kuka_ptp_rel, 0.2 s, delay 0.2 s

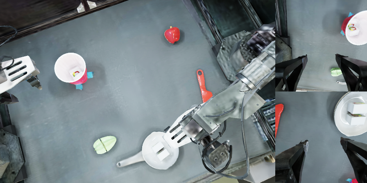R joints 21 5 21 0 64 -83, -124 -134 104, 0 0 -100, -25 97 0, 61. L joints 27 -18 27 0 79 -72, 112 234 189, 0 0 -100, 14 -99 0, 60. Camera -117 0 724, 22 -8 -97, -37 -93 0

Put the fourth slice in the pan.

END
